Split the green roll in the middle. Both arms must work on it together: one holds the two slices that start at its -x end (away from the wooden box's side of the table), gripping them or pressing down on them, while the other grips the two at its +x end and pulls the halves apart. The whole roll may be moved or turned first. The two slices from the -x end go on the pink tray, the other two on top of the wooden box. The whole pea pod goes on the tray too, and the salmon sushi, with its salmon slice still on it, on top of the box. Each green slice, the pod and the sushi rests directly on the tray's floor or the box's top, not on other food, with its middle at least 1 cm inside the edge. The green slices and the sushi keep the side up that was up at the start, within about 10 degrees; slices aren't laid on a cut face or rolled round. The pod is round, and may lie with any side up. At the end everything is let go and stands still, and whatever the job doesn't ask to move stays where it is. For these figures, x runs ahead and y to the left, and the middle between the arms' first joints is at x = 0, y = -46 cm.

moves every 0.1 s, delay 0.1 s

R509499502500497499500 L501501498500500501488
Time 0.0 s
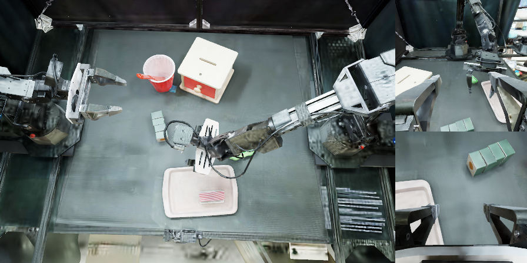C570 R494707311449584518480509402065 L456651334600501495495491401065

R519499503499494497500 L503502496500500501488
R529494504498490496500 L506503492500501501493
R535490504497488496500 L508504490499501502500
R538490505497487495500 L511506488500500503500
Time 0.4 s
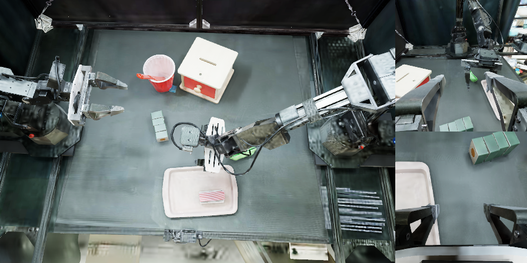C570 R504708312454588512494511401065 L457654333600503495495491400054

R539491503497487495500 L513507485499500503500
R539493503496488495500 L518510480498499504500
R540496502496488495500 L521513477498499505500
R540497503496487495500 L523515475499499506500
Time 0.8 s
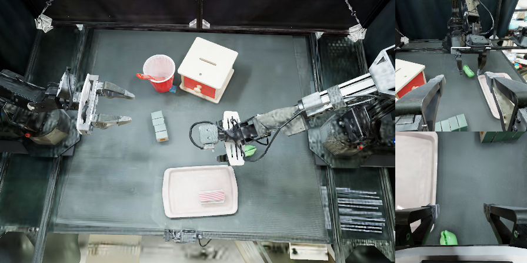C570 R518707313458591504511509401065 L461658328599509495496491400054

R541499503497487494500 L523515475499498506500
R541501503497488494500 L523516476500498506500
R541503502497488493500 L523515474500499506500
R541505502497488493500 L524516474500499507500
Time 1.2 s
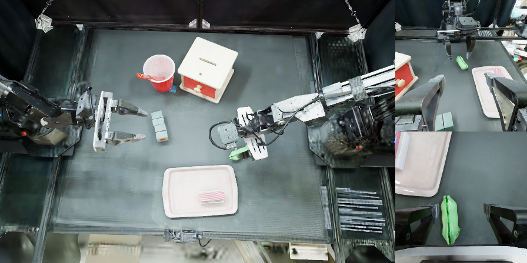C570 R535707314467594494533505406065 L470667318598520497499490401054

R540505502496488493500 L524514473500499506500
R533505502497491494500 L524515473500499506500
R525504501497494496500 L524514473500499506500
R514503500498497498500 L524514473500499506500
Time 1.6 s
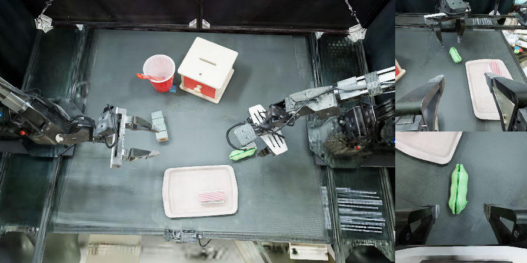C570 R547708315475596487546500411065 L478674309596529499502490401054

R506502500 L523514473500500506500
L523513472500500506500
L523514472500500506500
L523514471499500506500
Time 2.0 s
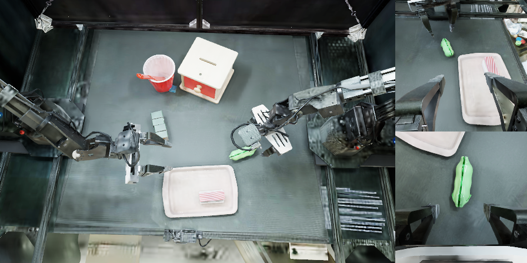C570 R549708315475596486547499412065 L484681302593537501504491400054

L524514471499500506500
L524512471499499506500
L524512471499500506500
L523511471499500506500
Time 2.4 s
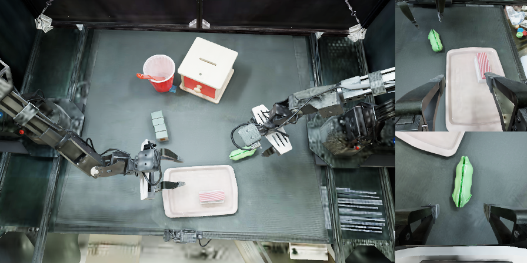C570 R549708315475596486546499411065 L493689292588547502507492401054

L521509473499500505500
L516503479499500503500
L514501481498500502500
L512500482498500502500
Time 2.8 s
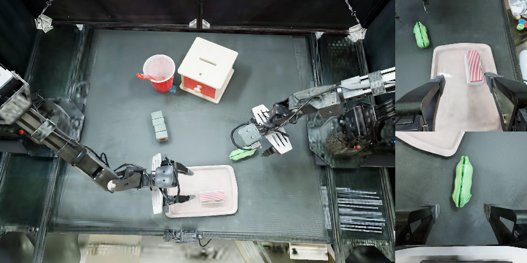C570 R549708315475596486546499411065 L499695286585553504508493401054

L512497483498500501500
L510495486499501501500
L508495487
L506493490
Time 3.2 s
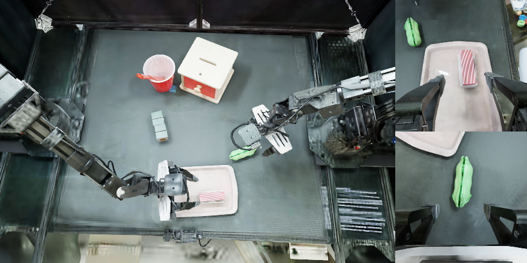C570 R549708315475596486546499411065 L502697282583556504509494401054

L506492491499501499500
L506491489
L507492489499501500500
L507491489
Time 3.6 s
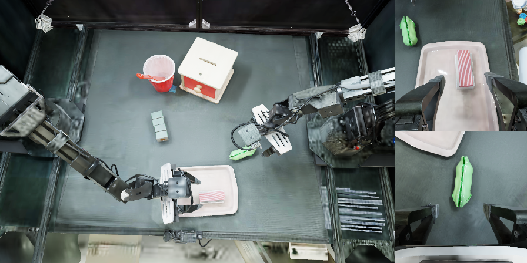C570 R549708315475596486546499411065 L503699281582558504510494401054

L505490490
L504489493
L503488494
L503487494
